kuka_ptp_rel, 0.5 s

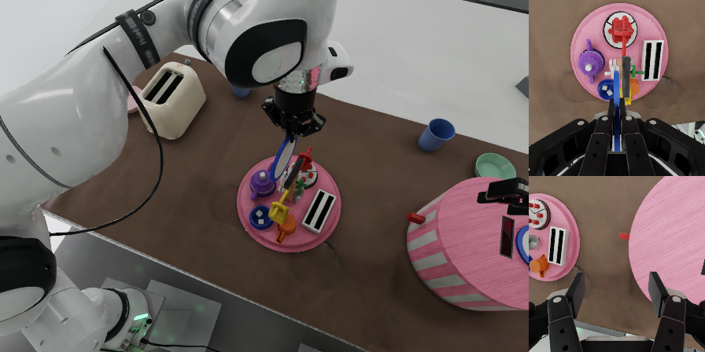R joints 29 -27 -23 -121 3 110 4, 482 -342 349, 22 26 -94, 7 -97 -25, 64. L joints -21 8 -17 -80 0 89 -27, 495 70 337, -3 -4 -100, -14 -99 4, 7. Camera 151 -4 859, 40 16 -90, 36 -93 -1

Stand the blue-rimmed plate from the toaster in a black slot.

R: GRIP(63.8)
L: PTP_REL {A1 -5.12, A2 5.99, A3 -1.69, A4 7.13, A5 1.87, A6 -2.49, A7 -5.74}
L: GRIP(0.4)
